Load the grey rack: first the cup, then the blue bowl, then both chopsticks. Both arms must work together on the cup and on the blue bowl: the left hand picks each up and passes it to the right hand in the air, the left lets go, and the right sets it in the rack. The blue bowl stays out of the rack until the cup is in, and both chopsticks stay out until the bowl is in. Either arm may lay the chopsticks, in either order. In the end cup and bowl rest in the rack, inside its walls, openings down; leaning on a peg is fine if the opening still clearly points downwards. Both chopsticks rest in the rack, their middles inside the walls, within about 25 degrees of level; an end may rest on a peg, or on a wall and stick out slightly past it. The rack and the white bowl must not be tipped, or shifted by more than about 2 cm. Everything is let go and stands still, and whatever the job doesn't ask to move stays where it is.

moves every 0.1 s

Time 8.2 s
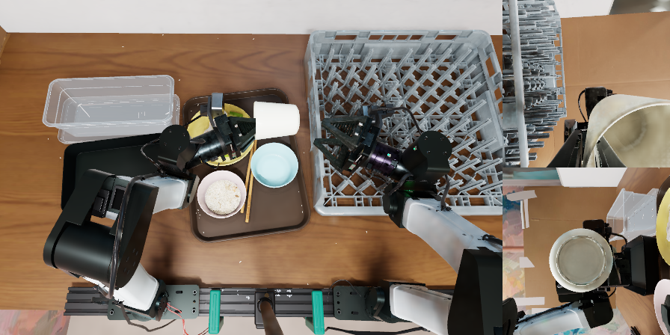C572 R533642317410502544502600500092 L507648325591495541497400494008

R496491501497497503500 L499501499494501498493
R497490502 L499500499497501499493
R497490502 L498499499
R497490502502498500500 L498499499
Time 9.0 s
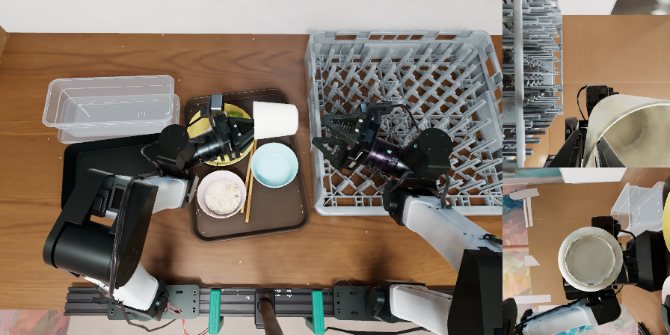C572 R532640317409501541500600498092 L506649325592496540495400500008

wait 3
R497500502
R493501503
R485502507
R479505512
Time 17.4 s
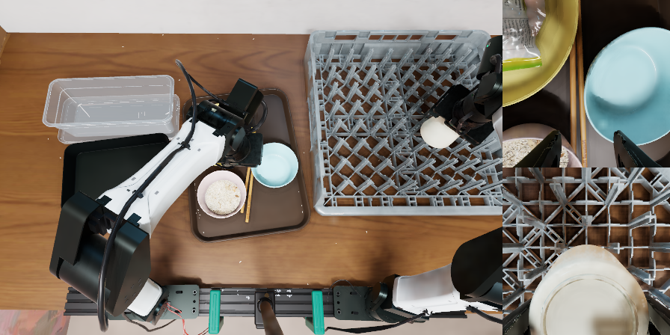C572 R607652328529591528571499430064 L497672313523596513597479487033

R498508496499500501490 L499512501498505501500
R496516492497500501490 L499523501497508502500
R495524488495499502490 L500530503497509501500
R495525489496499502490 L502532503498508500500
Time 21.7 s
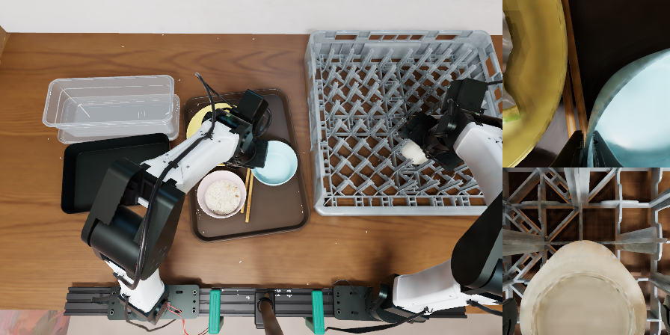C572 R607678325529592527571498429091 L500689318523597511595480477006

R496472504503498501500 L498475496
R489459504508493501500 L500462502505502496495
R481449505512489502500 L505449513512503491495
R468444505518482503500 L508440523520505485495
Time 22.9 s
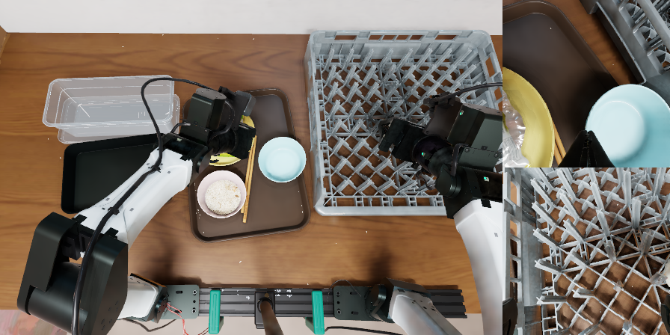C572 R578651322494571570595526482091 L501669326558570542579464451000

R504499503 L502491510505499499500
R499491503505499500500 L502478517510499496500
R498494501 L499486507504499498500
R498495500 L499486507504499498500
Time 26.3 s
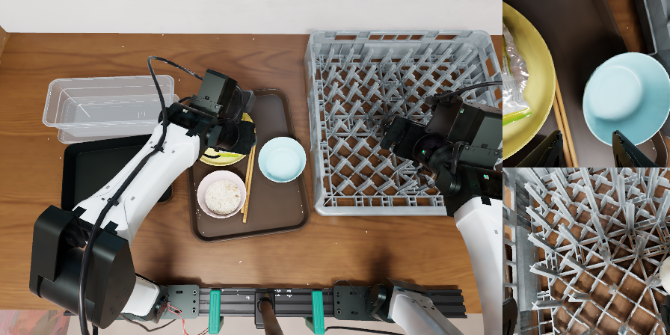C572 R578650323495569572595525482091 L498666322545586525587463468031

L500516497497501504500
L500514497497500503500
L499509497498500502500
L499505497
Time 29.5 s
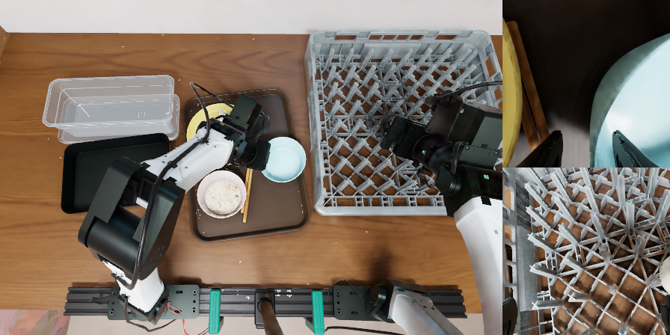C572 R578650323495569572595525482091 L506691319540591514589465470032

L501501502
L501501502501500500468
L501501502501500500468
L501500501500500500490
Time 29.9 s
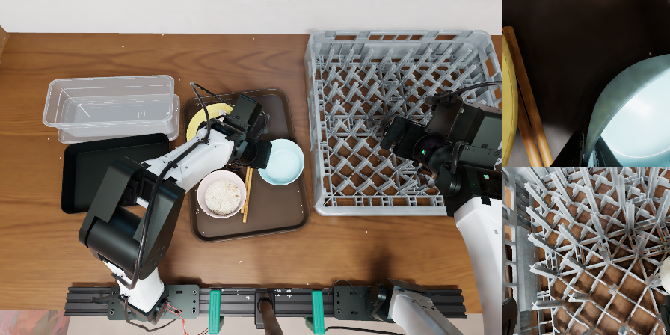C572 R578650323495569572595525482091 L506690319541590514588464470006

L499501500500500501495
L499501501500500501495
L499501501500500501495
R497499499501499500500 L499497501
R494498499502497501500 L499492501
R487497498504493502500 L499481502501500500495
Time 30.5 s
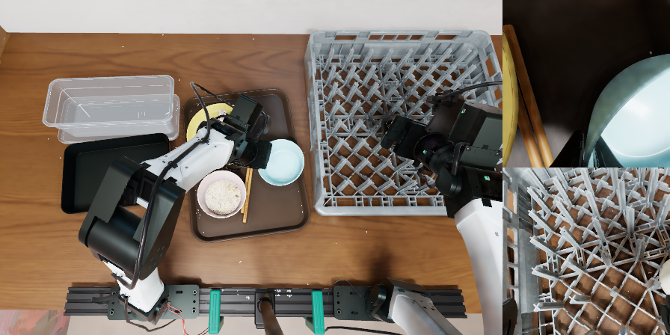C572 R578648323495568574595526483091 L506690319541590513589465471006

R479498496505489503500 L500470504
R470497494508484503500 L502455509508501495495
R463495493510480503500 L505441516515503491495
R456494492511477504500 L506431523523505485495
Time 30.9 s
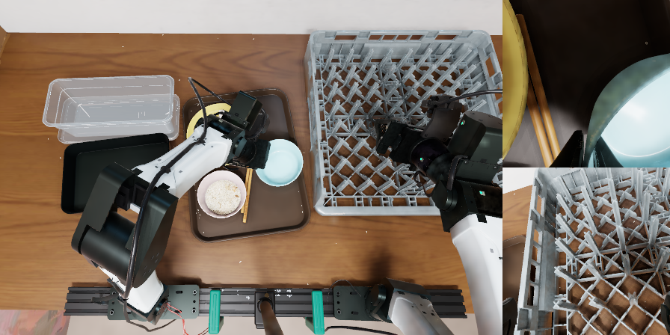C572 R572645322484559580596529498091 L505684319540590516589466469006

R452494491511475504500 L505430524527507481495
R451495490511474505500 L500438522530509478495
R450495490511473505500 L497449516529511478495
R450495489511473505500 L497453513530512478495
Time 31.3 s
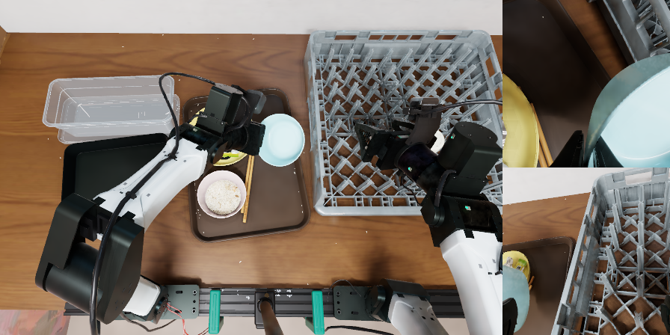C572 R559641321464545582592530524091 L506669329558570541579462453006

R450495488511473504500 L498452511530513478495
R451494487511473504500 L498450510531514478495
R451494486511473504500 L499450509531515478495
R453496486511474504500 L499452507530515479495
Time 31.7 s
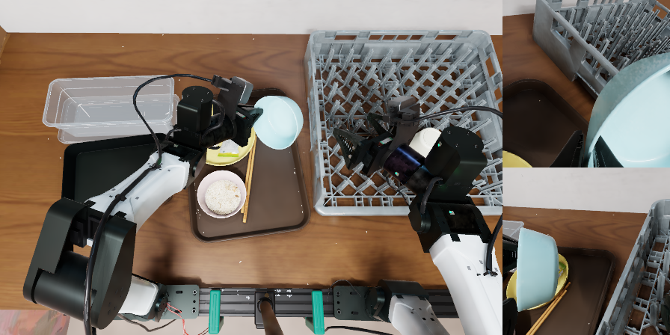C572 R548637319446531578584527547091 L505657337573540555568465435006

R454498485510474504500 L499459505528515480495
R460503487506477503500 L499474502520514484495
R465506488504480502500 L498485500513512487495
R473507490502484502500 L498488498509510490495
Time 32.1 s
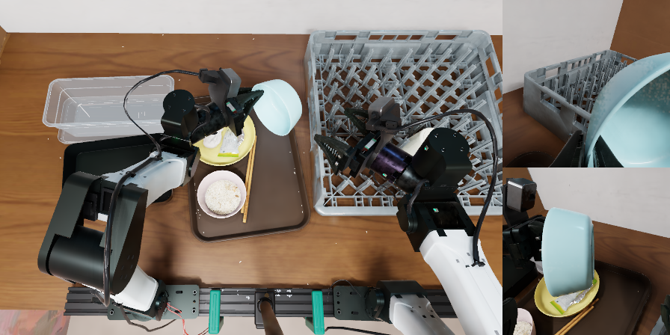C572 R536633317428518567569521569091 L505644342584503554553479418006

R479508491500488501500 L498489498506508492495
R486510493498491501500 L498493497502506496495
R490510495498494500500 L497493498501504498495
R492511496497495500500 L497491498502503498495
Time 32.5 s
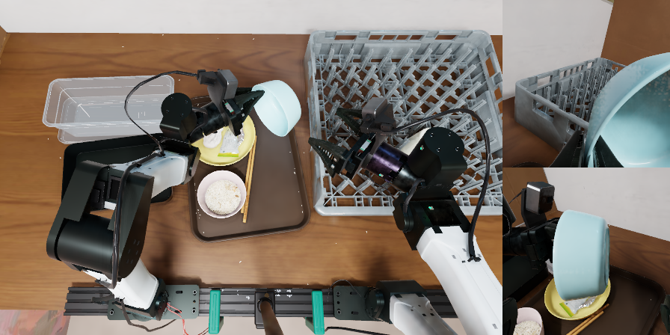C572 R533633316424516563565520573091 L505644341586498550549479415006

R493511496497496500500 L497491499502502499495
R494511496497496500500 L496491499
R494511497497497499500 L496491500
R495508497498497499500 L497491500
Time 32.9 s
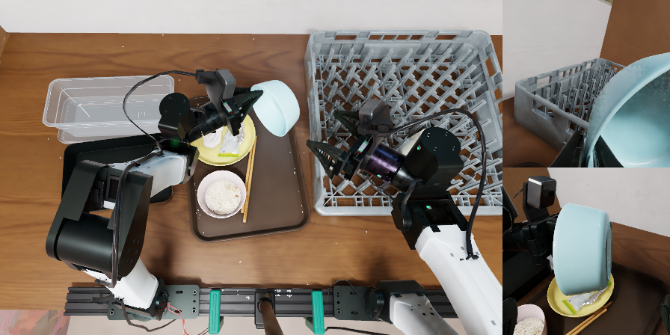C572 R532634315423517561563521575091 L504644341587498550548479415006

R497505498 L499491499
R499504499 L500492499
R499503499 L500491500
L500492501
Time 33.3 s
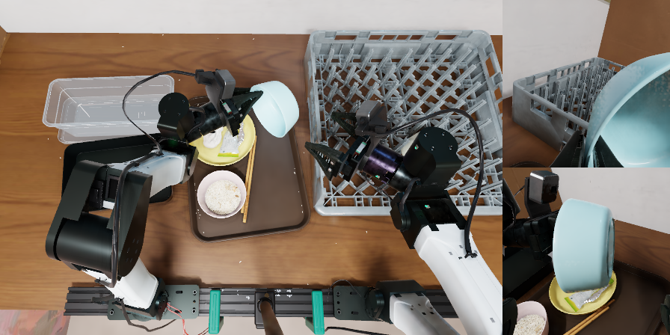C572 R531635315422517560562521575091 L504644341587498549547478414006

L500492501
L500492501
L500493501
L499494500
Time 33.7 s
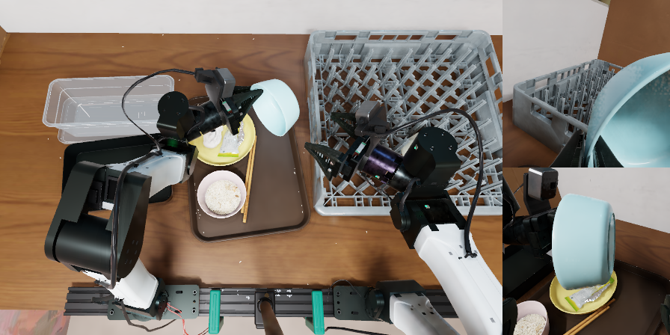C572 R531635314422517560562521575091 L504643341587497548547480414006

L499497500
hold
hold
hold
R496500502501501499500
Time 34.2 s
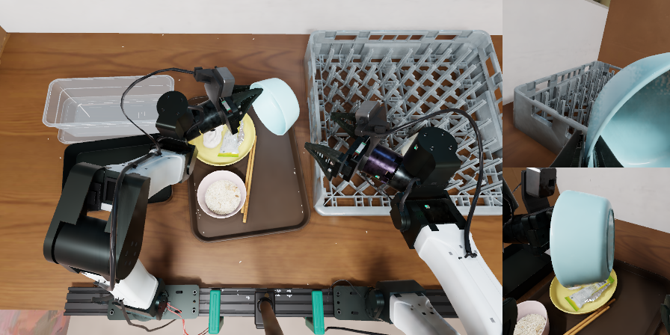C572 R531635314421518559562521576091 L504642341587497549547480414006

R493500504502501498500
R486501509503503495500
R481501515505505493500
R478499521506506493500
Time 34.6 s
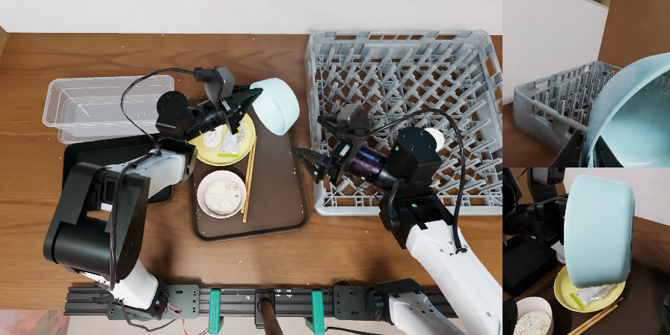C572 R524639314421522557561519577091 L504642341587497549547480414006

R480494527508507495500
R484490529507507497500
R487489528506506498500
R492488523505505499500
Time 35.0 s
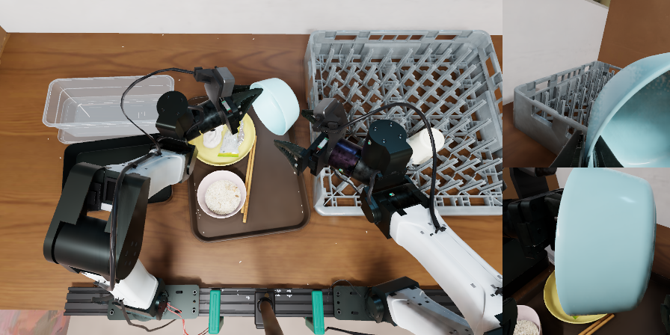C572 R518641319423524559563515576091 L504642341587497549547480414006

R495486519505504500500
R498484514505503501500
R499483512505503501500
R500483510505502501460
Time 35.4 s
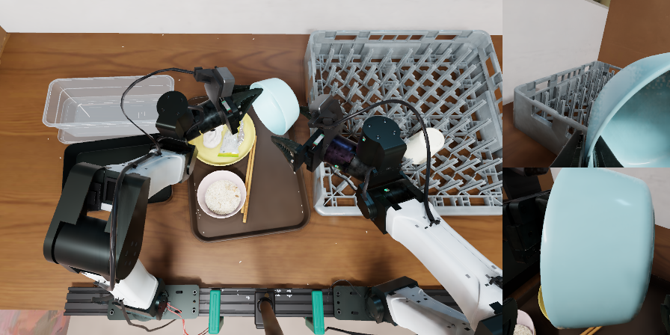C572 R516642321424525560565514575091 L504642341587497549547480414006

R500483510505502501460
R500483509505502502460
R497483507505500502460
R498483506505500502460
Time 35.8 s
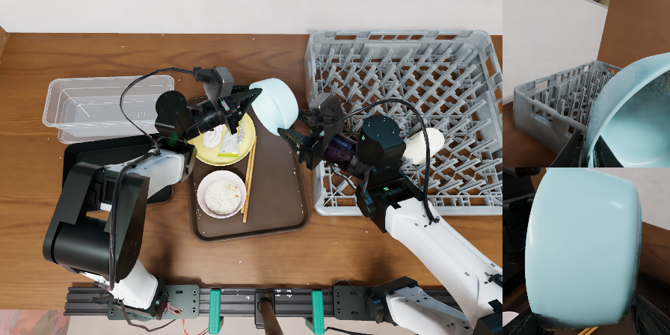C572 R517642322426525562566513574054 L503642341587497548547480414006

R498484505505500502460 L502501500
R499485504504501502490 L502502500
R499487503504501501490 L502503500
R500489503503500501490 L502505499
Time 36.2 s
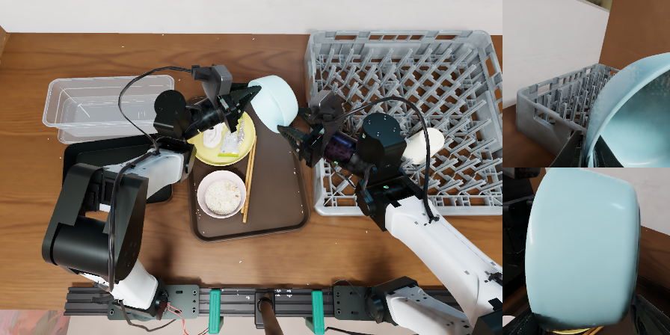C572 R517641323426523562566512574054 L503640342587495549548480414006

R500490502 L502506498
R499491501 L502506498
R500493501 L502507498
R500494500 L502508499
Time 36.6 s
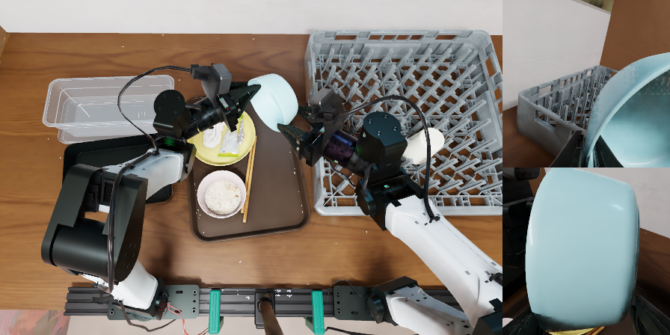C572 R517640324426523563566512574053 L503640342586495550548480415006

R500495500 L502509499
R500495500 L502509498
R500495500 L502509498
R500496500 L502509498
R500496499 L502510498
R500497499 L502510498
R500497499 L503510498
R500497499 L503510498499501502533
R500498499 L502510498499501502533
R500503498 L502510498499501501521
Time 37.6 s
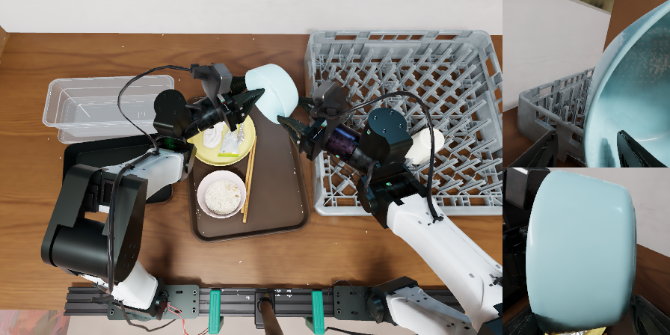C572 R516634325425517564566508575053 L503639342586495550548481415038

R501519495494500498490 L502510498
R501518496494500499490 L502510498
R501517496495500499490 L501509498
R501516496495500499490 L497507497
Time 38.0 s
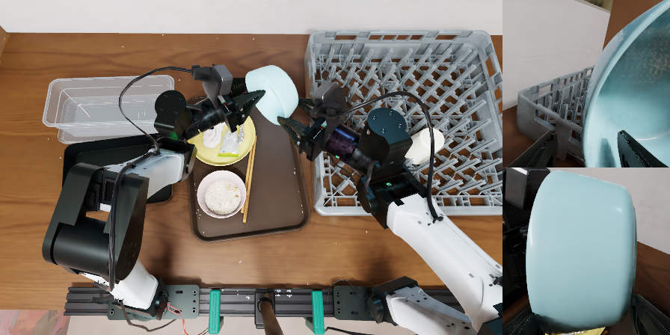C572 R516635325425518564566509575053 L503640342587495550548481414038

R501515496496500499490 L493506495
R501512497497500499490 L484504491499499501500
R501508499 L476500487
R505505499500501497490 L461496482501492501506
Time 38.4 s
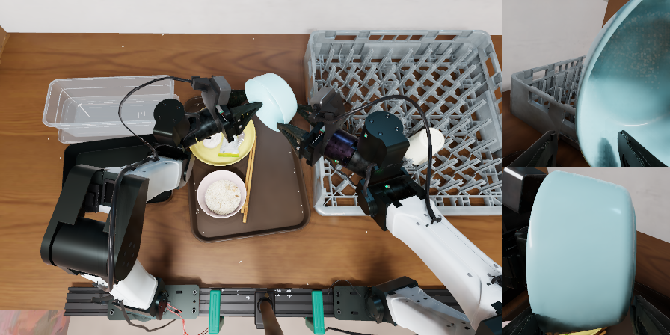C572 R516638323424521562565512575053 L501647337588500548547477415040

R509501499502502494490 L450491479502486501506
R517501496504502488490 L443488475503478502511
R524501494507503482490 L440488474504472503509
R535498494512503475490 L436491473503465505515
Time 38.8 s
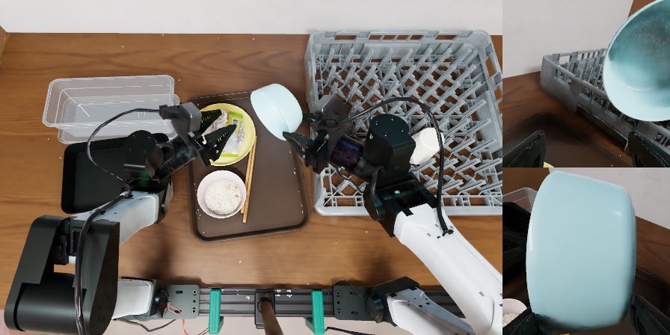C572 R520641319427531561566506575053 L485649325577505564563475426055

R542495493516503470490 L433493474502460506511
R547491494520502465490 L430493475503457507515
R548488495522501462490 L426493477504455507511
R550488495523501460490 L425494477504455508515
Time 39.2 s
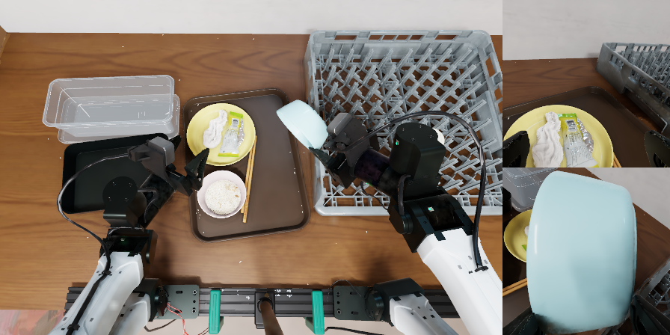C572 R534643313441546566565478573053 L467652313547515587587479457075

R551490494522501458490 L426495477504455508510
R553495493520501457490 L433492480505460507511
R554498493519501457490 L439491482505464506507
R555506492517502457490 L451491487504471504506
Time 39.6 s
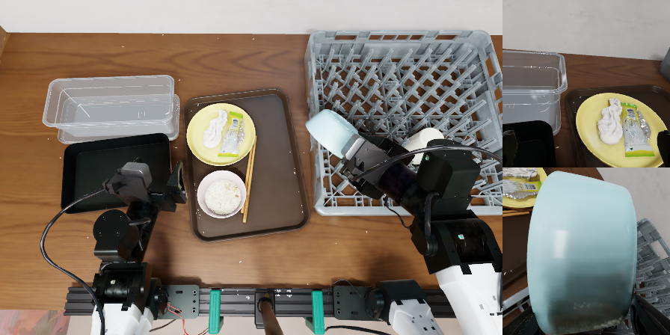C572 R550641308461551577550442564053 L450654305513517598598486489089

R555517489515502456490 L462492490504477503500
R554534485510503457490 L473491495504484502500
R553541485508503458490 L481492497504489501500
R546538487506502462490 L486493499503492500500
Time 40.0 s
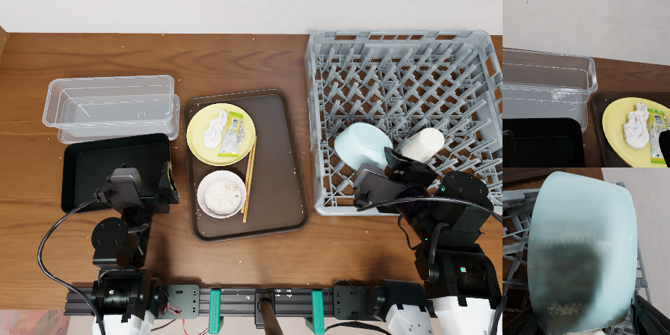C572 R565649303484549586525418552053 L445653303501516599599488501090

R540533489505502467490 L489494499503494500500
R529526492503501474490 L490493499503495500500
R522521494501501480490 L491494499502495500500
R514513497499500487490 L493494499502496500500
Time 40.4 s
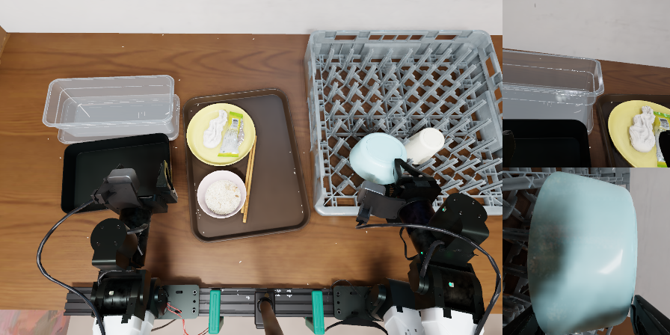C572 R573655301496545589504411545053 L443653303498516599599489504090

R510510498497501492490 L496495499
R507507499497501495490 L498495500
R506507499498502497490 L499497500
R506507499498502498490 L500497500
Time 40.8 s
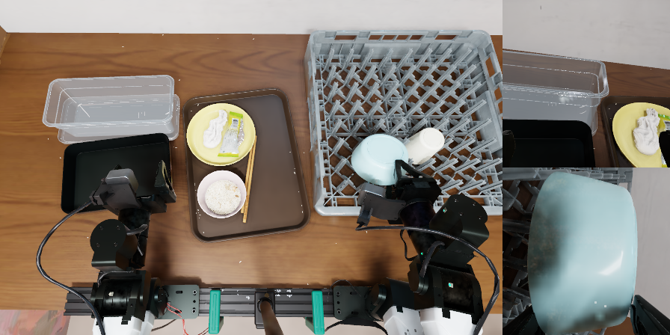C572 R574655300497545589501411545053 L442652303496515599599489506090

R506507499497502498490 L500497500
R505506499497502498490 L500497500
R504505500 L500497500
R502504500 L501497500
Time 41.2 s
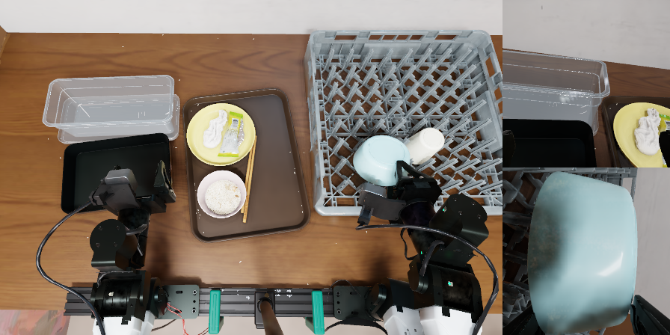C572 R575656300499546589500411546053 L442652303495515599599489506090

R501503500 L501497501
L501497501
L501497501
L501497501
L501497501
L501497500
L501497500
L501497500
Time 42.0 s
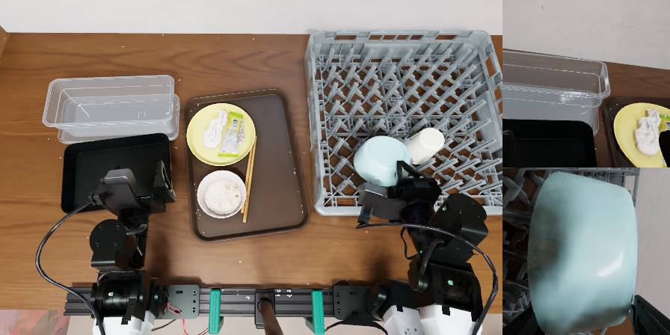C572 R576657300500547588500412547053 L442652303495515599599489507090

L501498500
hold
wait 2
R502503499501500501490
R504507497501500502490
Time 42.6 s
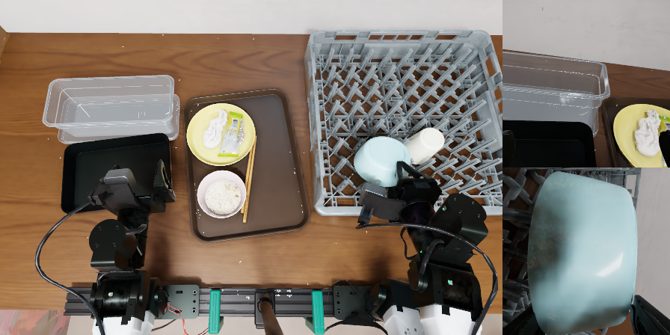C572 R576658300500548588501412548053 L442652303495515599599489507090

R507512496501500504490
R507512496503499504490
R503512498504498504490
R498513498504497503490
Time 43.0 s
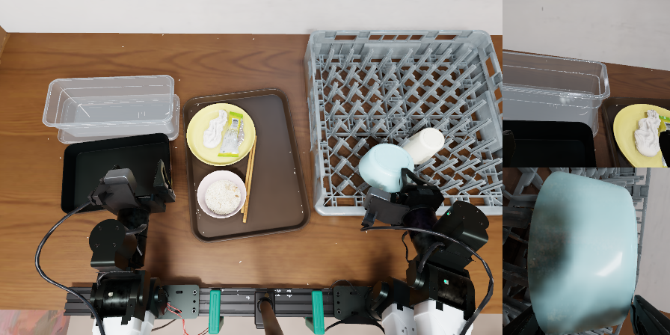C572 R580664298501548588506412548053 L442652303495515599599489507090

R495513499504496502490
R496514499503497501490
R496515499502497500490
R497516499
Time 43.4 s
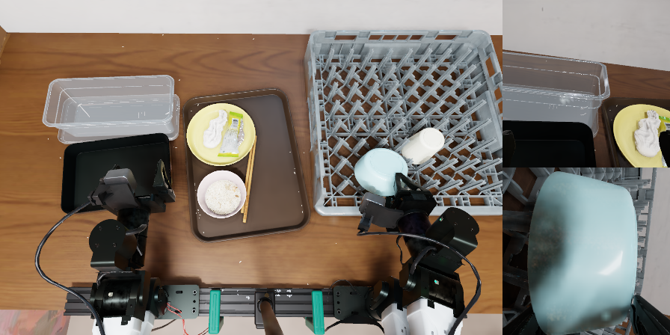C572 R579670298500546589506411546053 L442652303495514599599489507090

R497517499
R498518498
R498508501502498500490
R498502502503498499490
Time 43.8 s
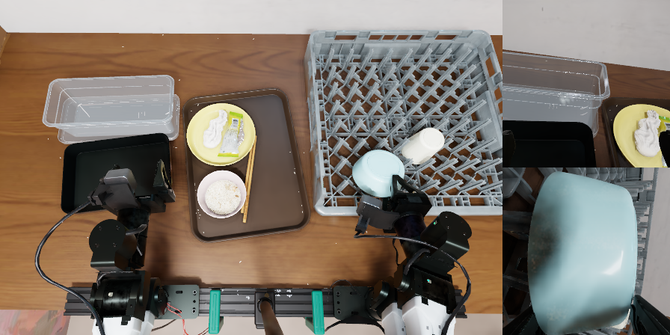C572 R579673298499544590505410544053 L442652303495515599599489507090

R498501501
R498501501
R498500501
hold
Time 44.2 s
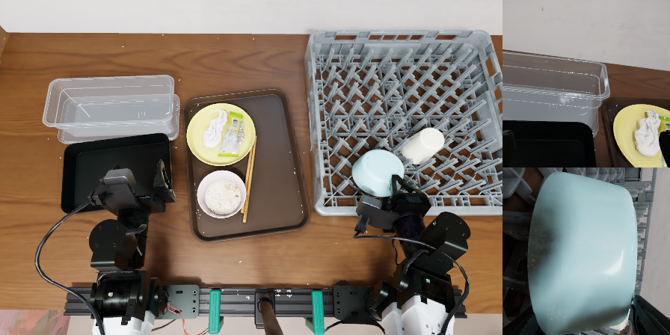C572 R579673298499543590504410543053 L442652303495515599599489507090

hold
hold
R499500500500499500529
R499500500500499500529
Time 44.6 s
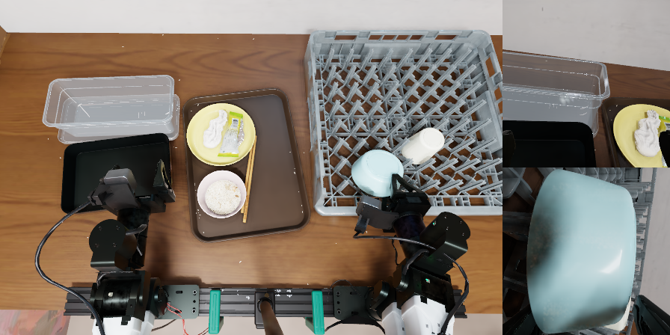C572 R579673299499543590504410543068 L442652303495515599599489507090

R499500500500499500523
hold
hold
hold
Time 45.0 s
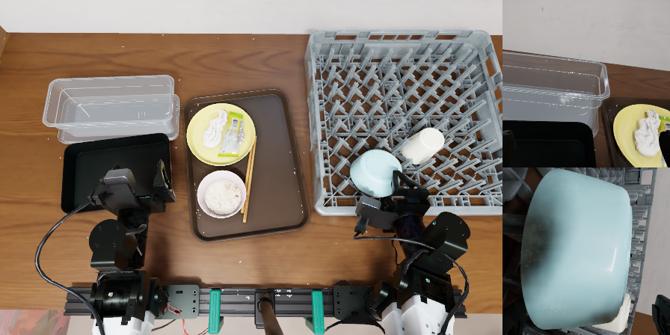C572 R579673299498543590503410543080 L442652303495515599599489507090

R500499498
R501498495
R500494491
R500489488
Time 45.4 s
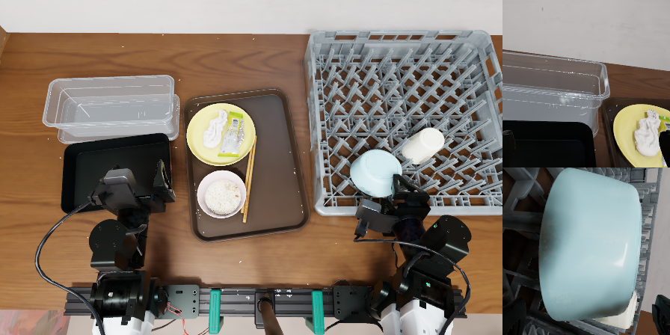C572 R579675296498545589505411545080 L442652303495515599599489507090

R498475488502501500500
R496461490503502500500
R492444496503505501500
R489437499502509503500
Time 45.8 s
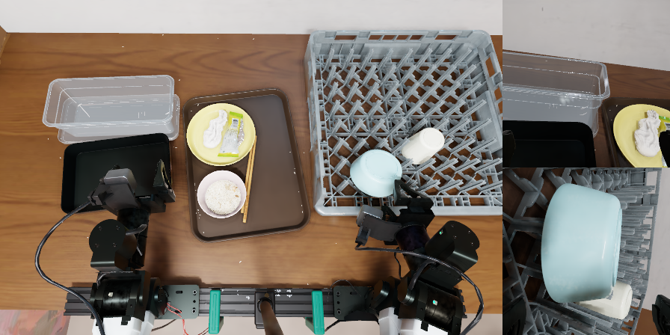C572 R575667291497549587507413549080 L442652303495515599599489507090

R482442504498517507495
R481448508495525510495
R478465513491535514489
R480475517490544515491
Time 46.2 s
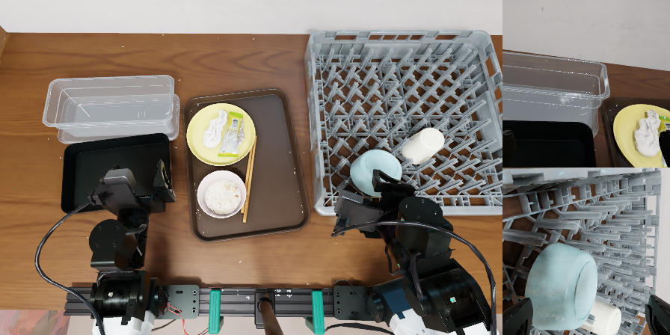C572 R559656293497562578515423562070 L442652303495515599599489507090

R475484520492549517486
R468485524496551519490
R458486526498550521486
R450488527499547523490
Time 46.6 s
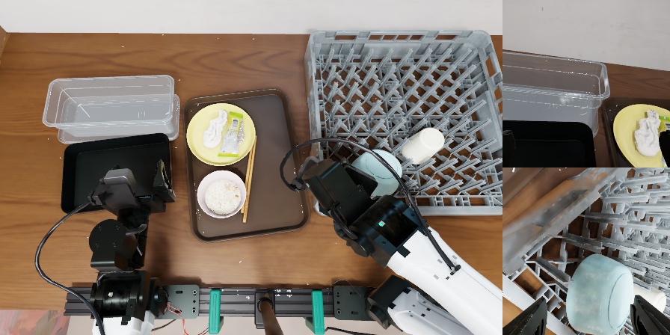C572 R546659298521578558547439564051 L442652303495515599599489507090

R444490527499545525488
R442495524498543526492
R441503521495540526492
R441510518493538526495
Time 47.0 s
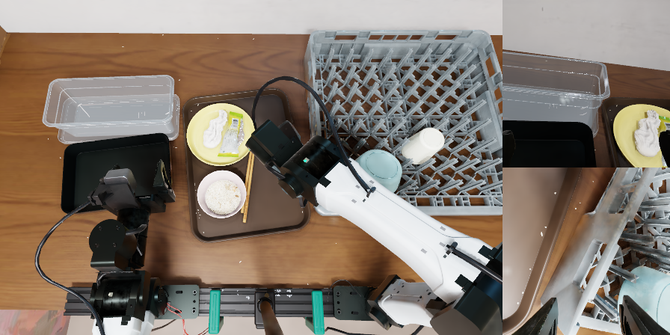C572 R528661306526588541579456543038 L442652303495515599599489507090

R443516515490537525500
R445520512489536524500
R449523510488535523500
R452523509487534522500
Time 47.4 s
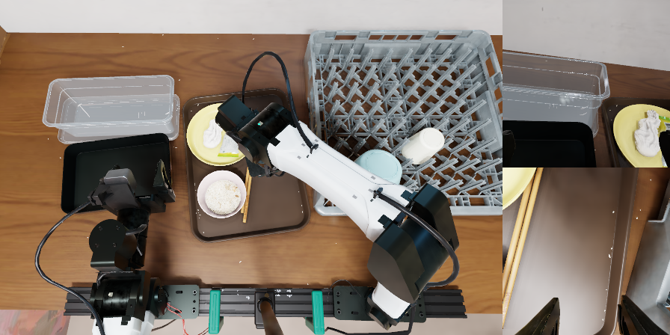C572 R511669311516596520596480518037 L442652303495515599599489507090

R460520508488530519500
R466516507489527516500
R475510505492520512500
R480505504494516509500
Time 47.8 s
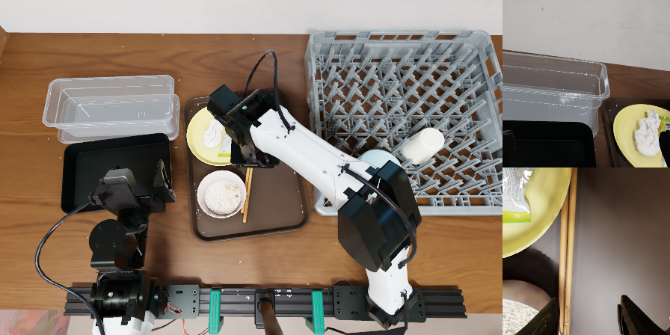C572 R501676313505600506600495495037 L442652303495515599599489507090

R488500504497510506500
R493497504499506503500
R497496503501504501500
R498496504501503500500
